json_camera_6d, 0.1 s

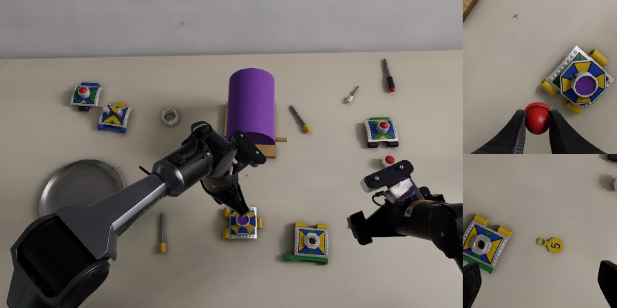R 271 108 714, -11 8 99, 94 -33 13, 99. L -18 77 801, 6 37 93, 61 72 -33, 19. Camera 872, -3 -43 -90
{"right": {"position": [0.271, 0.108, 0.714], "rotation": [-0.336, -0.941, 0.039, 0.936, -0.329, 0.126], "gripper": 0.099}, "left": {"position": [-0.018, 0.077, 0.801], "rotation": [0.794, -0.581, 0.181, 0.605, 0.723, -0.334], "gripper": 0.019}}

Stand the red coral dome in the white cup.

{"right": {"position": [0.271, 0.108, 0.714], "rotation": [-0.337, -0.941, 0.037, 0.936, -0.330, 0.124], "gripper": 0.100}, "left": {"position": [0.004, 0.101, 0.804], "rotation": [0.840, -0.505, 0.197, 0.541, 0.760, -0.360], "gripper": 0.000}}
